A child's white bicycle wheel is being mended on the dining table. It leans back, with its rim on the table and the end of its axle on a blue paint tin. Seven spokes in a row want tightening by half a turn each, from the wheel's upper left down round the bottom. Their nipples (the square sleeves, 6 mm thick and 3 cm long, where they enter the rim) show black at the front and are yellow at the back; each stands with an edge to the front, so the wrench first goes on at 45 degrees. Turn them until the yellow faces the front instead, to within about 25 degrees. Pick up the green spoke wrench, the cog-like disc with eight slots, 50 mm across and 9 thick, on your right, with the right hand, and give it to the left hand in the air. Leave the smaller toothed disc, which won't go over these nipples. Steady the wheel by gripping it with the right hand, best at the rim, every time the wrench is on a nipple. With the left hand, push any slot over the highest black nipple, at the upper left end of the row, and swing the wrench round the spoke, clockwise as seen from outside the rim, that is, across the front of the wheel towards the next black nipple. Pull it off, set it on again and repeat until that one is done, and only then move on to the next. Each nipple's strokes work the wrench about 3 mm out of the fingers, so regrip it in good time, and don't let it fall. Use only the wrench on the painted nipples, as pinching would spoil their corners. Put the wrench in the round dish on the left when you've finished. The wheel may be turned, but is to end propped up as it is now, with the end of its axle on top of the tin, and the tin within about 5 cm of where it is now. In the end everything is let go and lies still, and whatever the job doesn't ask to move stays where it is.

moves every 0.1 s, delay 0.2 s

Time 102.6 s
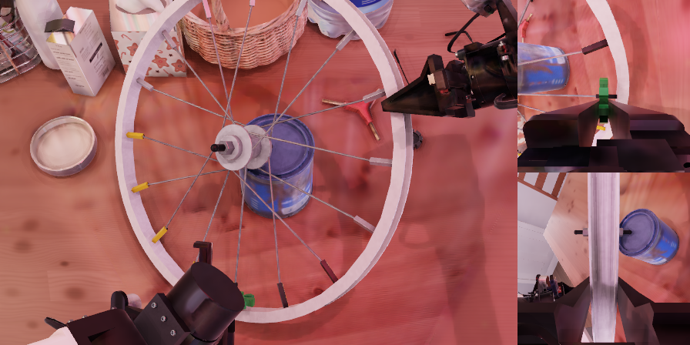C561 R530643351417555510447429454022 L485688313528580554493557418009

L491502505501510490491
L495502505501509491491
L495505507501509490491
L493507507500508490491
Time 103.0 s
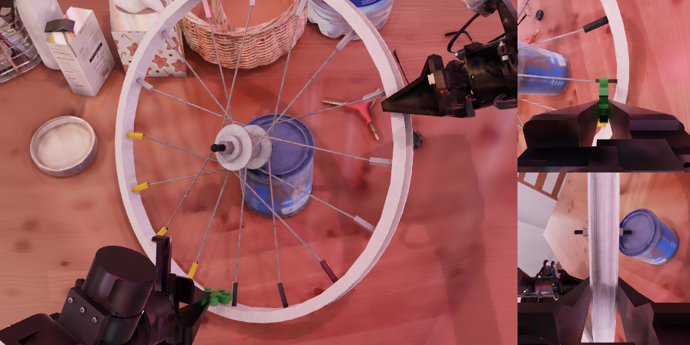C561 R530643351417555510447429454022 L479689315549573547492558419009

L497505505500509490491
L499504505500509490491
L500504505501508490491
L501503503501506492491
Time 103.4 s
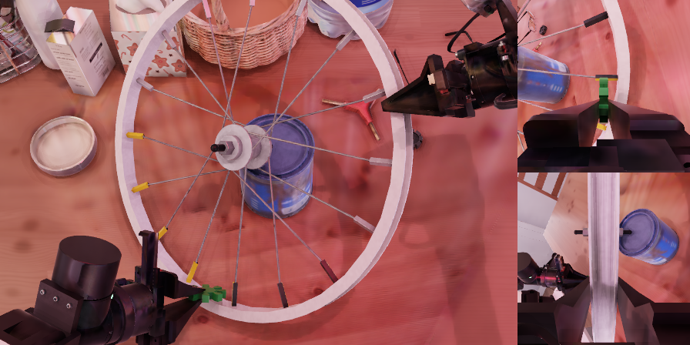C561 R530643351417555510447429454022 L477692317563566541492558419009

L502502503500508489491
L503503504499511486491
L503502502500509489491
L503499500501505494491
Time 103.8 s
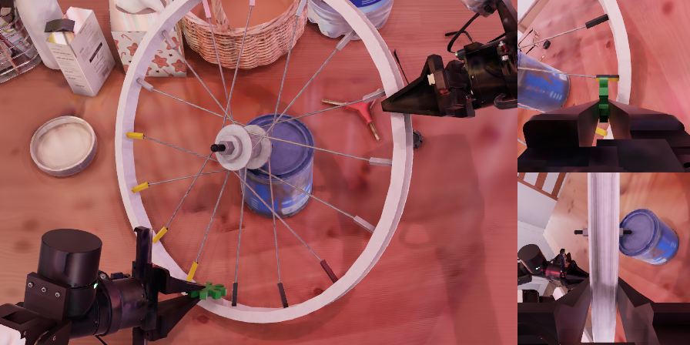C561 R530643351417555510447429454022 L476693318574558534492558419009

L502498500501502498491
hold
hold
hold
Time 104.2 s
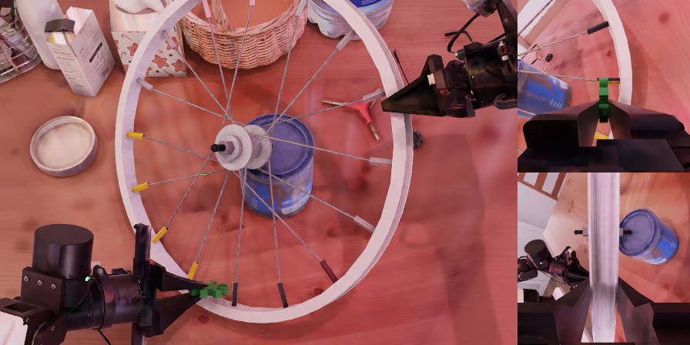C561 R530643351417555510447429454022 L477693319580552530492559420009

L507502500
L513504501
L512502502501494506491
L508499502501489512491
L503497501501486516491
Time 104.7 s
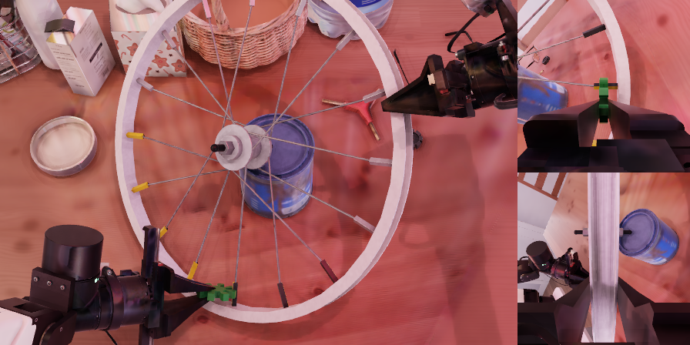C561 R530643351417555510447429454022 L480694318580553529491559419009

L500498499500485517491
L500498499501485518491
L500499499501485518491
L500499499501484518491
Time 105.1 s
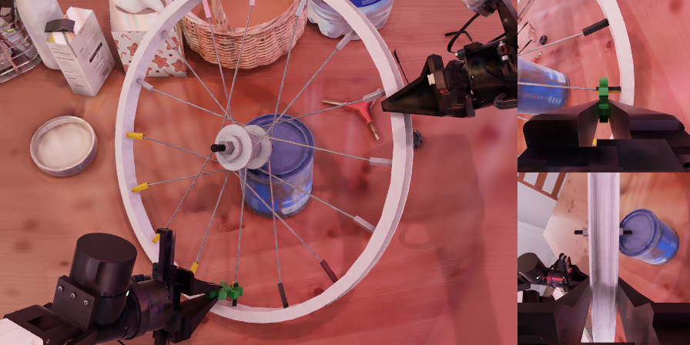C561 R530643351417555510447429454022 L482694318563566541491559420009

L500499499501484518491
L499499499501484518491
L499499499501485518491
L500499499502485518491
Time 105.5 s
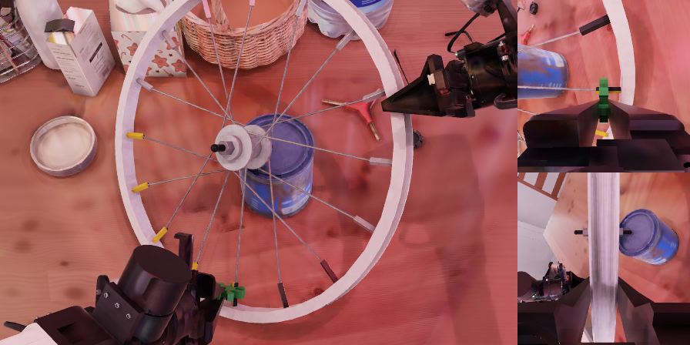C561 R530643351417555510447429454022 L483693318538577552491558419009

L499499499502484519491
L499499499502484519491
L499499499502484518491
L496497498501494504491
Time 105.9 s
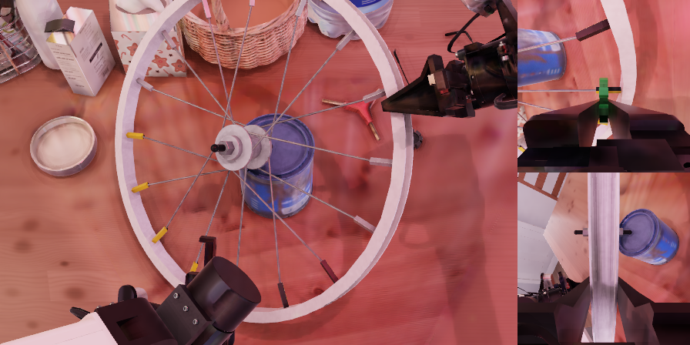C561 R530643351417555510447429454022 L484692317509582557490558419009

L492494497500504491491
L488491494499511484491
L487489494500513484491
L491491498500514484491
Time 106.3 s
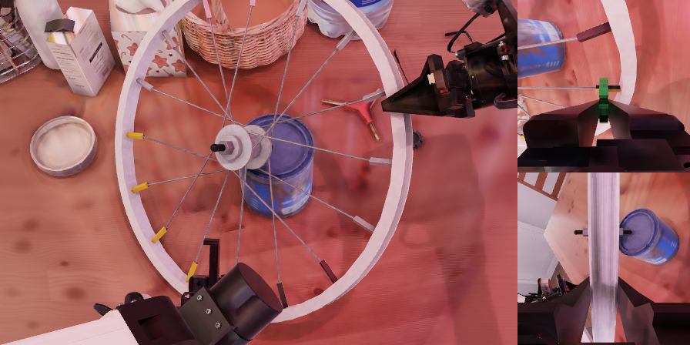C561 R530643351417555510447428455022 L483691316507582557493557418009

L497494500500514484491
L501497501500514484491
L502498501501514483491
L503498502501514482491
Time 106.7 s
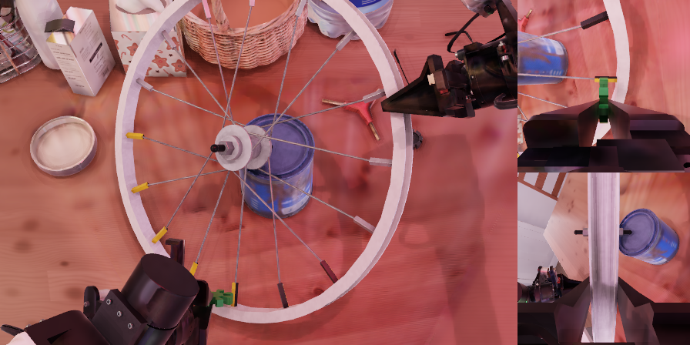C561 R530643351417555510447429454022 L479689314534579551493557418009

L504498503501514482491
L505498503501514482491
L505498502501514482491
L505499502500514482491
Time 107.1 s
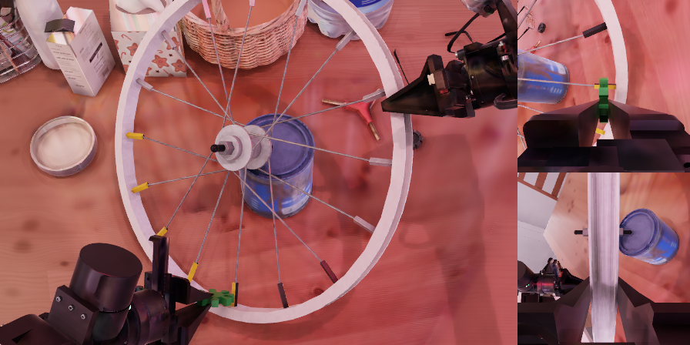C561 R530643351417555510447429454022 L480690315559569543492557418009

L505500503500514482491
L504499502501509488491
L503497500502504494491
L502496500
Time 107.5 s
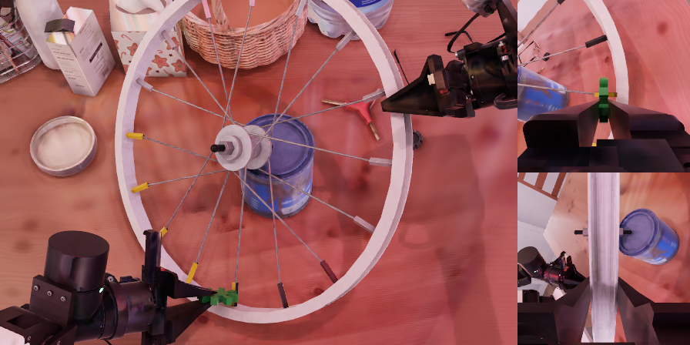C561 R530643351417555510447429454022 L481691315578555531492557418009

hold
hold
hold
L503503503
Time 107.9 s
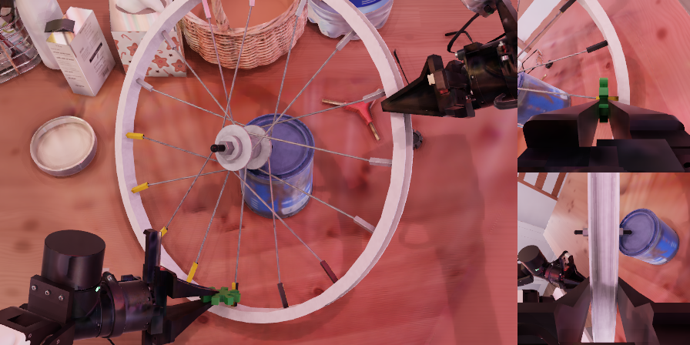C561 R530643351417555510447429454022 L481690315580551530492558419009

L506507505
L507507505500496506491
L506503505501491512491
L503501503501487517491
L502500500501485518491
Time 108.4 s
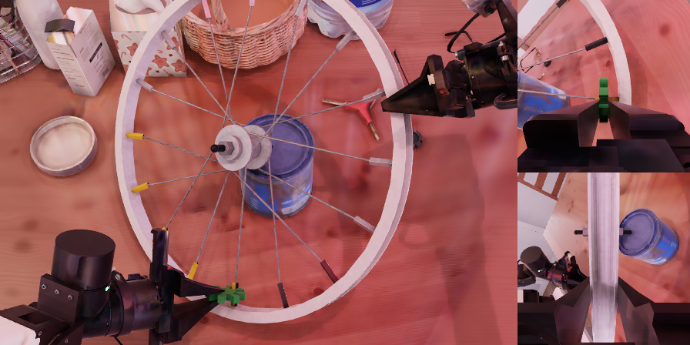C561 R530643351417555510447429454022 L483692317578554532492559420009

L502500499501485518491
L501500499500485518491
L501501499500485518491
L501501500501485518491
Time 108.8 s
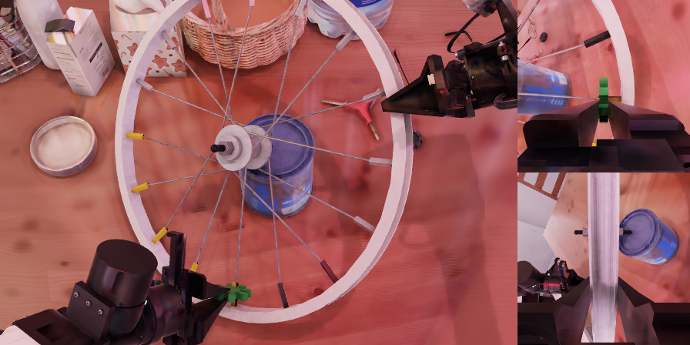C561 R530643351417555510447429454022 L484692317557569545491559420009

L501501500501485518491
L501502500501485519491
L501502500501484519491
L500502500502484519491
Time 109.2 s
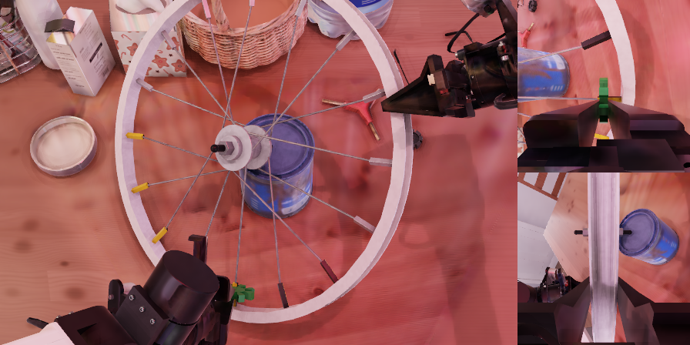C561 R530643351417555510447429454022 L486691317532578553491558419009

L500502500502485518491
L499502500502485518491
L499498497500495505491
L498494495499504492491
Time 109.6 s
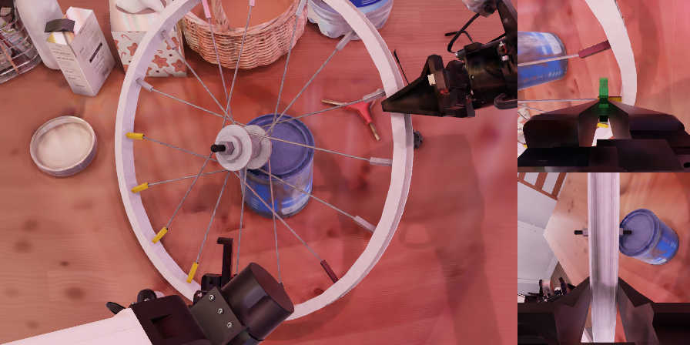C561 R530643351417555510447429454022 L487692317503581558491558419009

L498489491498511484491
L499485490499514484491
L499488494500510483491
L501492496499505483491
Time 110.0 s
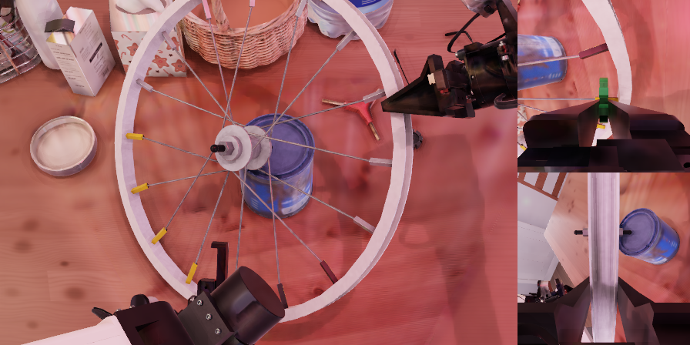C561 R530643351417555509447428455022 L487689314515582556493557418009

L502495498498503481491
L503495499497502480491
L504496500498502480491
L506497501498502480491
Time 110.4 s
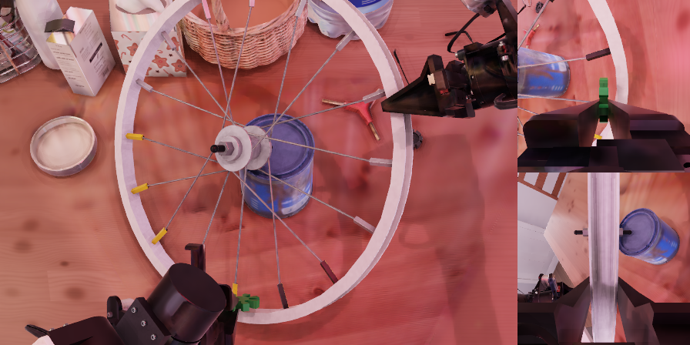C561 R530643351417555509447428455022 L487687312538577552501556417009

L507498502497502480491
L508497503497502479491
L508497503497502478491
L508497503497502478491
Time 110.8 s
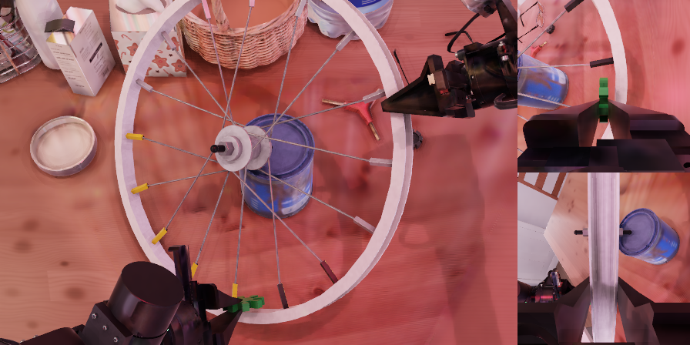C561 R530643351417555509447428455022 L489687312558567547512550414009

L509496503497502478491
L509494503498502478491
L506494503499501486491
L503494503500500493491
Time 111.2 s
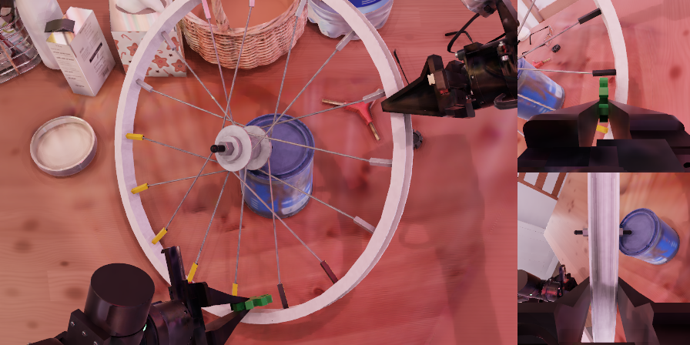C561 R530643351417555509447428455022 L491687312575551542521542412009

L501497502
hold
hold
hold
